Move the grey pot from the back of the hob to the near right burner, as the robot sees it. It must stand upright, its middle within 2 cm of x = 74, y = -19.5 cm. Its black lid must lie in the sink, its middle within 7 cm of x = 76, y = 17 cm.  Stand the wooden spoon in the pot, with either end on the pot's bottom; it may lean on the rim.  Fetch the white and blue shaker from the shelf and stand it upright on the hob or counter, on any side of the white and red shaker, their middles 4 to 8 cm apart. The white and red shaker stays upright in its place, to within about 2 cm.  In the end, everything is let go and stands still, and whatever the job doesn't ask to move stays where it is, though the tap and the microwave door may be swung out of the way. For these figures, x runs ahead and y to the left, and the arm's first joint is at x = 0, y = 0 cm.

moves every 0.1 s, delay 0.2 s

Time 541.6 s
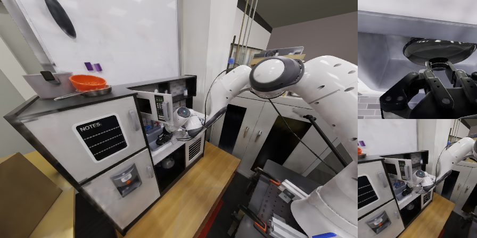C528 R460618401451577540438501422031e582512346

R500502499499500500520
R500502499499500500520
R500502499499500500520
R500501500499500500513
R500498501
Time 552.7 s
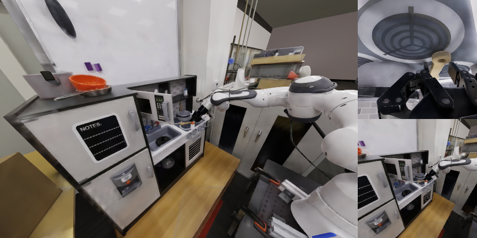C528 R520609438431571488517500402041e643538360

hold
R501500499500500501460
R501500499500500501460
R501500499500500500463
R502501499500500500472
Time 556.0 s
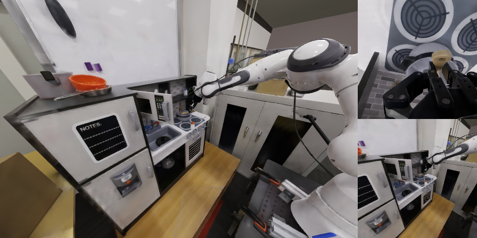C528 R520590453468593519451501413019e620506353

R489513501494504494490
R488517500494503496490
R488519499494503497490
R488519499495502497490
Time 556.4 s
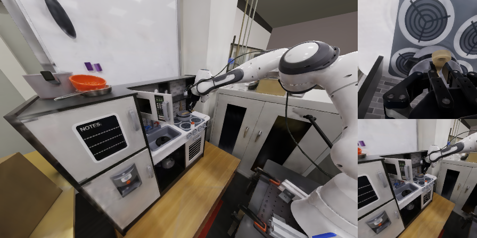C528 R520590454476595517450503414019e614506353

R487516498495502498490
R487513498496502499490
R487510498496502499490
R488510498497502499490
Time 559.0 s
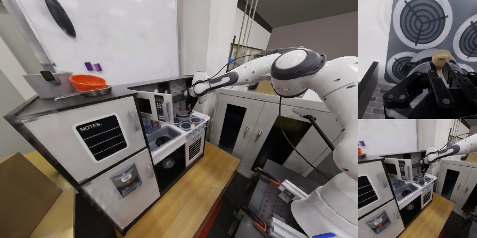C528 R518594453479597513448500414019e609511355

hold
hold
hold
hold
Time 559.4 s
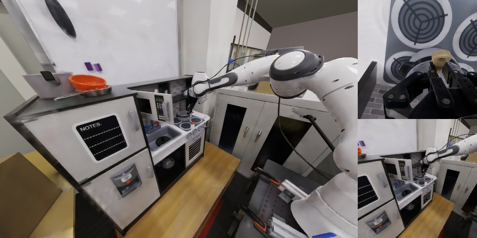C528 R517595453479597513448500415019e609512355

hold
hold
hold
hold
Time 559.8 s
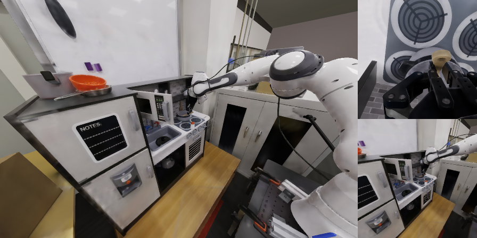C528 R517595453479597513448500415019e609512355

R501500500500500500519
R501500500500500500519
R501500500500500501519
R501500500500500501512
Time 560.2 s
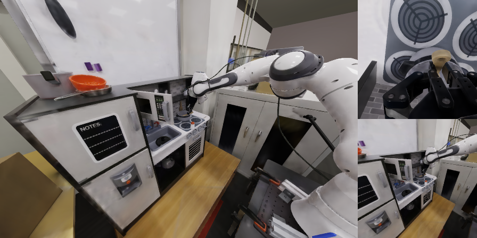C528 R517595453479597513448500415027e609512355

hold
hold
hold
hold
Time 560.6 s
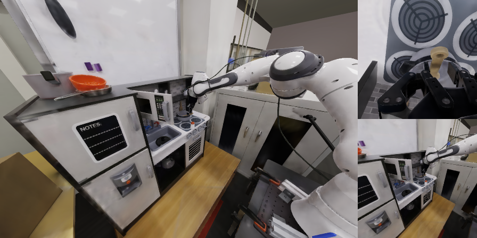C528 R517594454478597513448500415039e609512355

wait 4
R502490498
R505479496
R497474490503499505500
R491474483506498508500
R493481482505498507500
R492492480506498507500
R491498481506499507500
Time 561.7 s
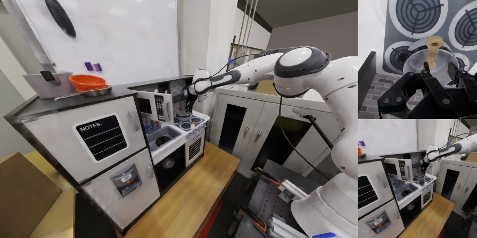C528 R514588453471595516449499414039e612510355

R491501482506499507500
R492502484505499506500
R495500486505500505500
R497498489504500504500
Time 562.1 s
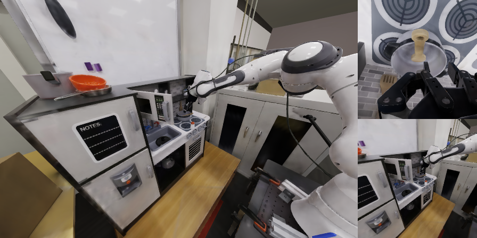C528 R509588449462590520451499413039e616507354

R498497491504500503500
R501496494503501502500
R501496495503501502500
R500496495504501502500
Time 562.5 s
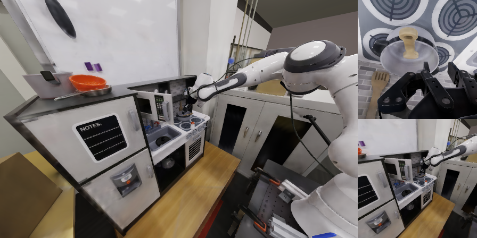C528 R506589446456587522453498412039e619506354

R499496494504501502500
R501497495503501501500
R504497496
R506496499
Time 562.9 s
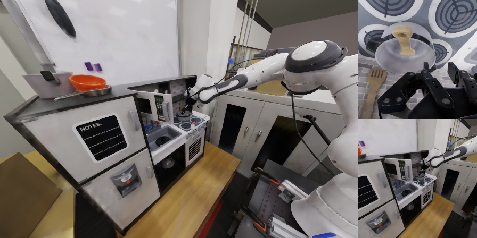C528 R503589444452585524453498412039e620506354

R507495500
R507495500
R506495500
R506495500
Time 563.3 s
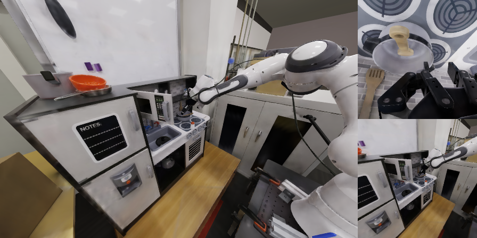C528 R503589444452584524453498412039e620506354

R506495500
R506495500
R506496500
R506496500
R505498500
R504499501
R503500501
R503501501
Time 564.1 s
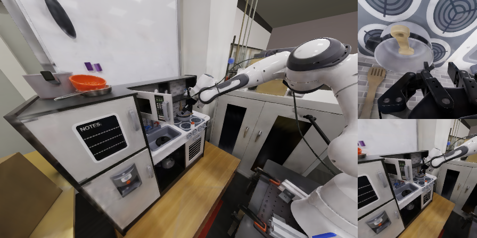C528 R504588444452584524453499412039e620505353

R503501501
R503501501
R503500502
R503500502
R503500502
R503500502
R503501501
R502501501
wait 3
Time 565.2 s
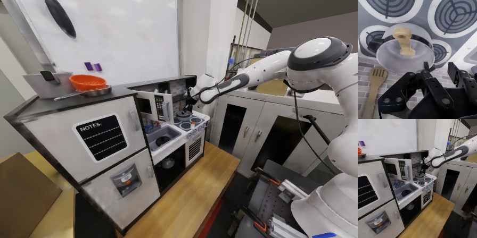C528 R505588444453585525452500412039e620504353

R493511503
R488521506
R487521506
R483523508
R481522511
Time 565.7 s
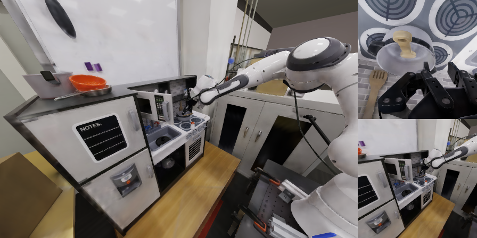C528 R505590444454585526452501412039e619505353

R481521513
R482519513
R484518512
R485516511
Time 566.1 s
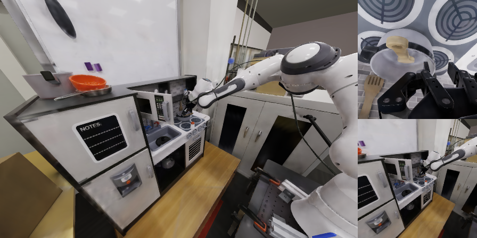C528 R503595444455585526452501412039e616507354

R486515510
R486515510
R487515509
R487515509
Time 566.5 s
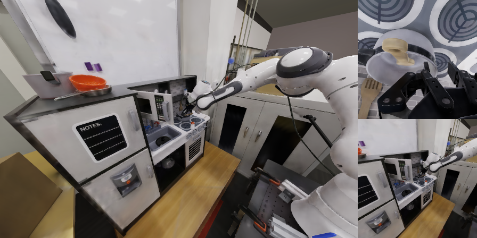C528 R501599445455585526452501412039e615510355

R488513508
R489511508
R490509507
R491507507
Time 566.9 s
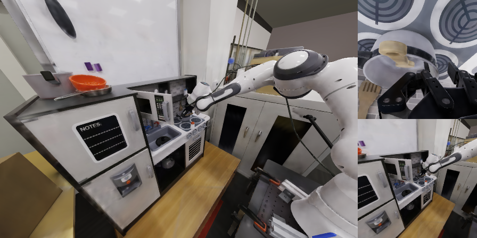C528 R500601446454585526452501412039e614512356

R491507507
R491507506
R491507506
R491508505
R491508506
R491508506
R491508506
R491508506
R491508505
R492507505
R494505504
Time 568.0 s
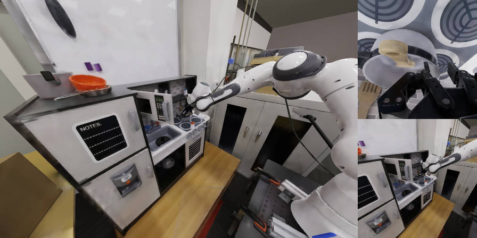C528 R500601446454585526452501412039e613513356

R496503504
R498501504
R499501503
R499501502
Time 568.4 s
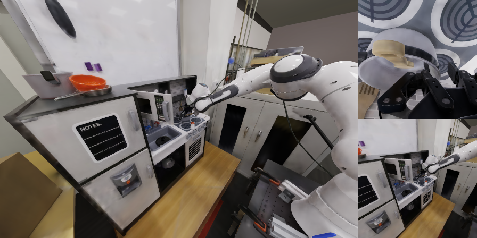C528 R498603447453585526452500412039e612515357

R499501502
R499501502
R499501502
R499501502
R499502501
R499502501
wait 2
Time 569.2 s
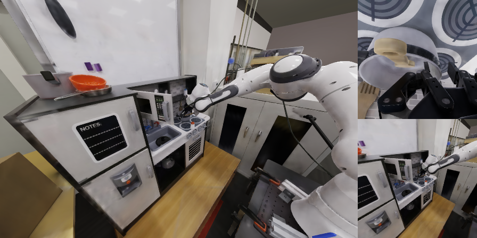C528 R498602447453585526452500412039e612515357

hold
hold
R500500500500499499462
R500500500500499499462
R500500500500499499465
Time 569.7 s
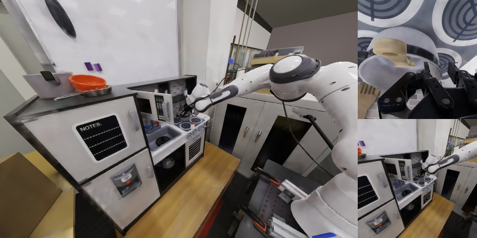C528 R498603448453585526452500412037e612515357

R501501500500499499474
R501501499500499499483
R501501499500499499492
R501501499500499499492
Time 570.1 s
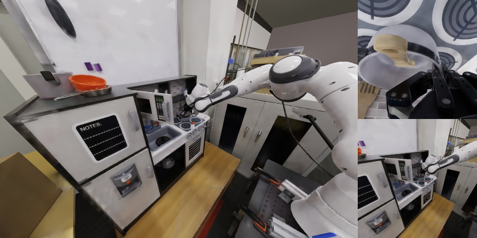C528 R498602448453584526452500412008e612515357

R501501499499499499492
R501501499
R501501499
R501501499
R501501499
R503490499
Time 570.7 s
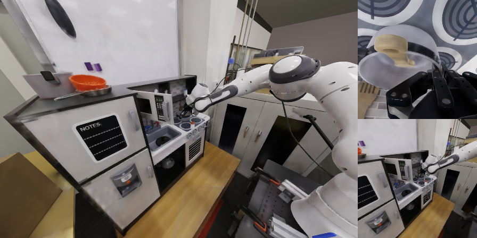C528 R498602448453585526452500412008e612515357

R505479498
R518477495500502501492
R531476491500505501492
R545482485500508500492
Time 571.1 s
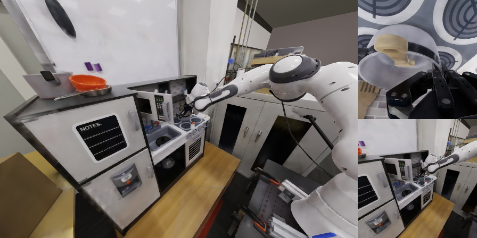C528 R498601448454585525452500412008e612515357

R553486479499510500492
R550489477499510501492
R548492475500510500493
R544494476500510500492
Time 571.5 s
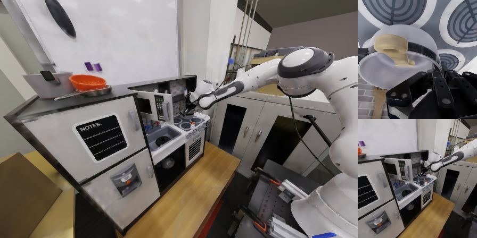C528 R507598448455585528448500415008e618509355

R536494478501508500492
R530498481501507500492
R525501483501506500493
R521503485501506500492
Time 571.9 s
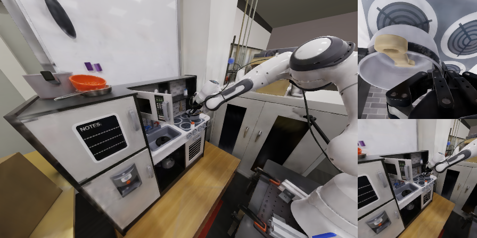C528 R517598445457585530442499418008e624503352

R516500487501505501492
R512499489502504501493
R509499491502503501492
R507500492502503501493
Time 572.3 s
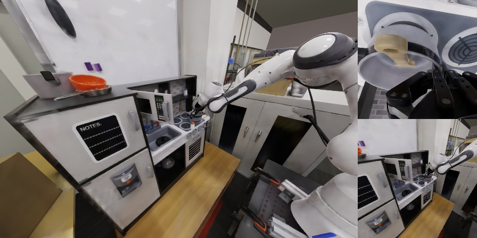C528 R522601443458586531440499420008e625501350

R506501492502503501492
R504502493501503501493
R504503492
R504502491
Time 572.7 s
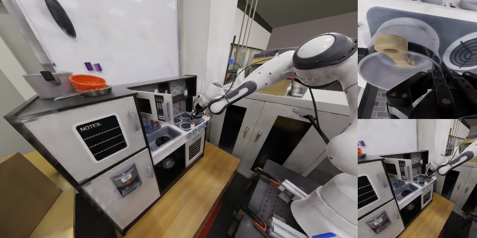C528 R523602443458585531440500420008e625501350

R505502491
R505502491
R505502491
R505502491
R505502491
R505502491
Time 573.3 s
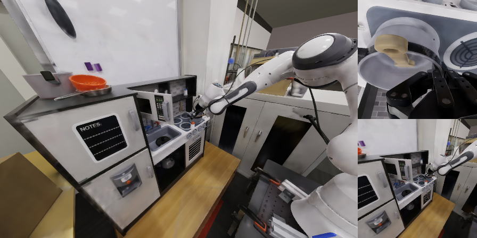C528 R522602443458585532440500420008e625501350

R505502492
R504502492
R503502494
R502502495
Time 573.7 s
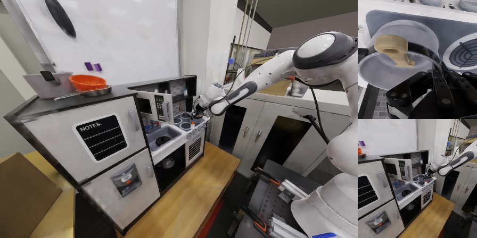C528 R523602442458585533438500421008e624500350

R502502495
R502502496
R502502496500500499531
R502502496500500499531
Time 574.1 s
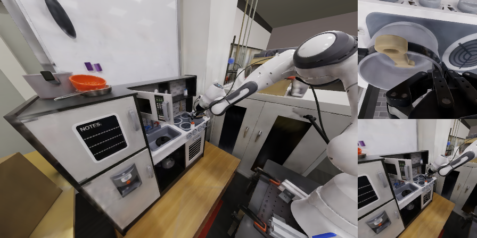C528 R523602442458585533438500422008e624500350

R501502496500500499529
R500497498501500500520
R498494500501500501512
R498493501
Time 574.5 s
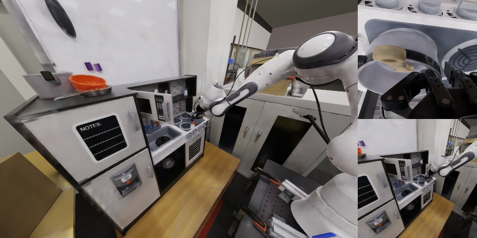C528 R524605441459585532438500422035e624500350

R498492501
R498492501
R498492501
R498492501
R498492501
R499493501
R499495500
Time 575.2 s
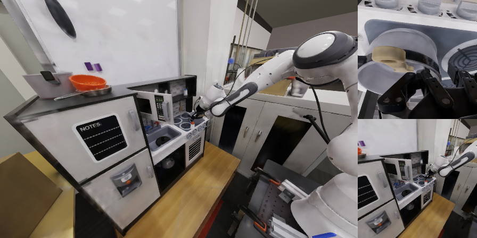C528 R524604441459585533438500422039e624499349

R502483497
R504471494
R506450496499504500500
R508436497499508499500
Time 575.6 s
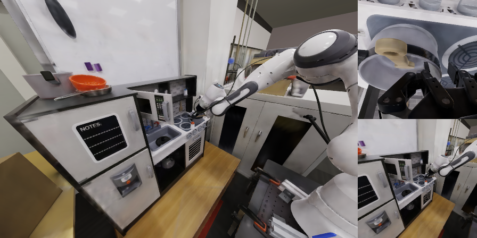C528 R523601441458584534438501422039e625497348

R506427502498515498500
R502424506498520498500
R499424509499523499500
R496425514501525500500
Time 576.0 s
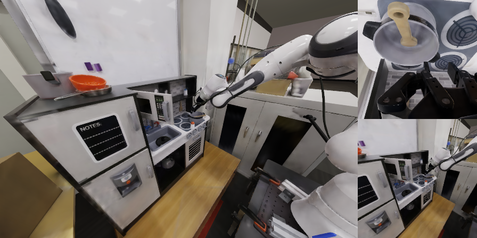C528 R524584443460583538431500427039e625490342

R494432519505524503506
R493439523508523505506
R494451525511521506509
R495460526514518507505
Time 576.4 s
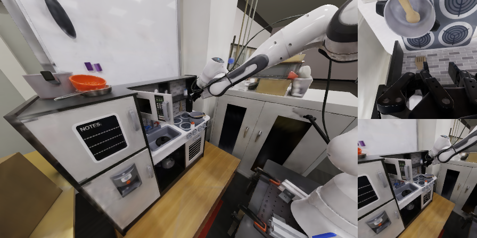C528 R521559447469580552415501448045e618480331

R494470524515515507508
R494477522514512507500
R494484518511509506507
R493487516509507505500
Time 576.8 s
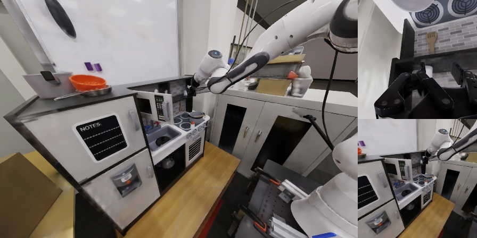C528 R520548452474570567407502462052e612477326

R494494512505504503500
R495499509502502502500
R496503507
R496505507
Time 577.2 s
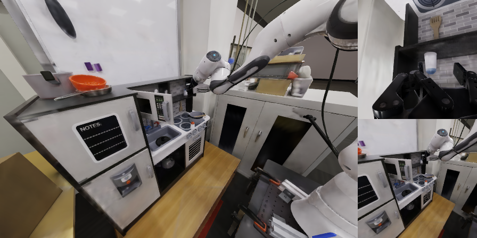C528 R520543455476562575405500469057e609476325

R496506506
R496506506
R496506505
R496507505
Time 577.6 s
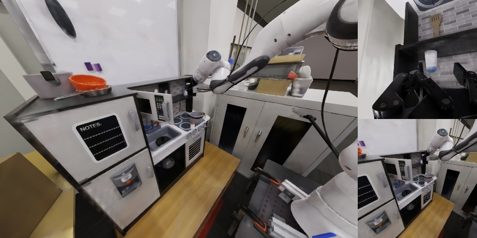C528 R520542455476561575405499470057e609476325

R496507505
R496507505
R496507505
R495507505
R495507505
R495506505
R496505505
R496505505
R496505505
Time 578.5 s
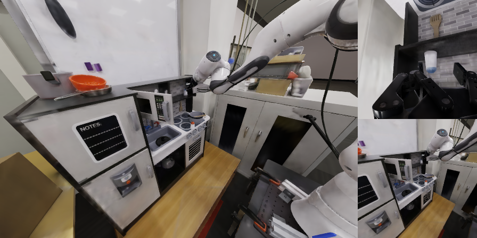C528 R520543455476561575405500470057e608477325

R496505505
R496505505
R496505505
R497505505
R498504504
R499502503
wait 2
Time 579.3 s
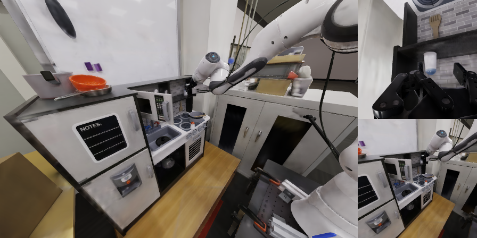C528 R519544457476562575405499470057e608478327

R500498499
R500498498
R501499498
R501499498
R502500499
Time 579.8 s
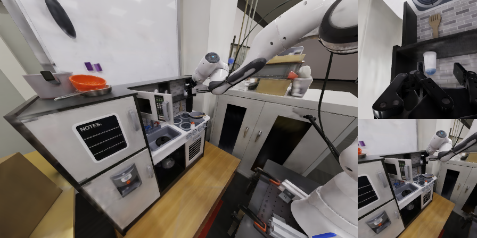C528 R518544457475562575405499470057e608478327

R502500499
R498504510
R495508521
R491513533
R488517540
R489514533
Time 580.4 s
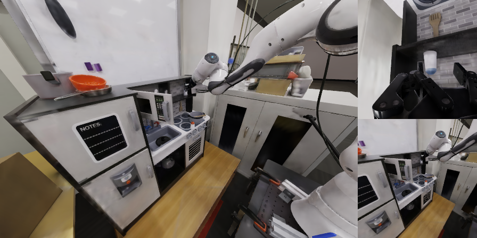C528 R518544459475561575405499470057e608480329

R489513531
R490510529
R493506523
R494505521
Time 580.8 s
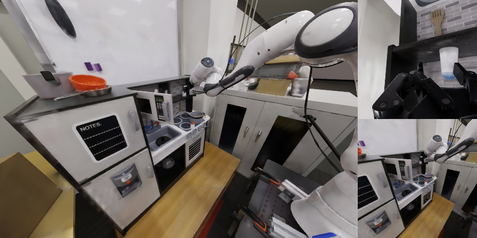C528 R515549468475562575405498470057e606487337

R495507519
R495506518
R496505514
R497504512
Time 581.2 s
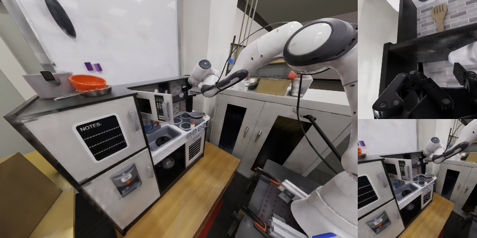C528 R513551474475561575405499470057e604492341

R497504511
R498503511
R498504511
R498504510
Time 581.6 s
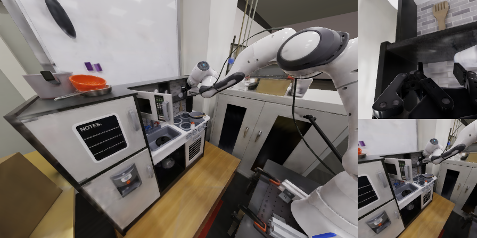C528 R512552477475561575405499469057e603495344

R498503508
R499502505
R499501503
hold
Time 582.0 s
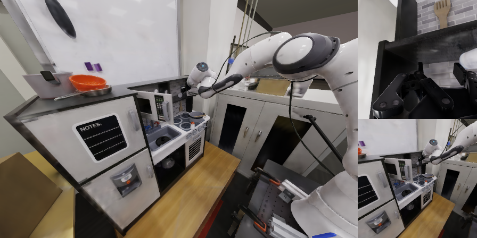C528 R511553480475561576405500469057e602498346

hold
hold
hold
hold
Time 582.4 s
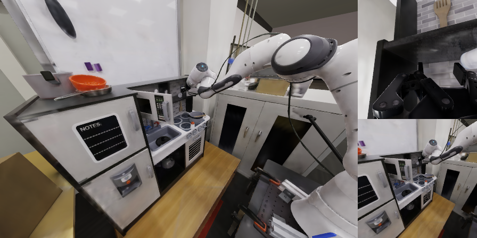C528 R511553480476561576405500469057e601499346

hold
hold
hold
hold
